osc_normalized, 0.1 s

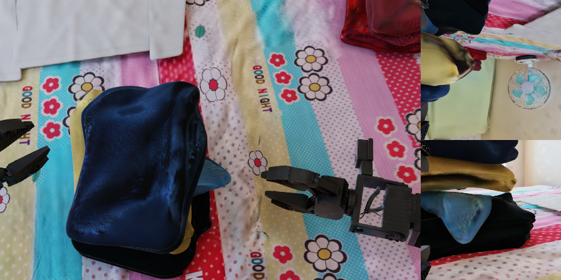R 401 -113 106, 37 91 -21, -8 -19 -98, 82. L 512 287 167, 59 -80 -8, 5 -6 100, 82. Camera 155 2 819, 44 -4 -90, -8 -100 0

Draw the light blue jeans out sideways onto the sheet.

[0.018, 0.032, -0.031, -0.019, 0.008, -0.063, -1.00, 0.036, -0.025, -0.020, 0.000, 0.000, 0.000, -1.00]
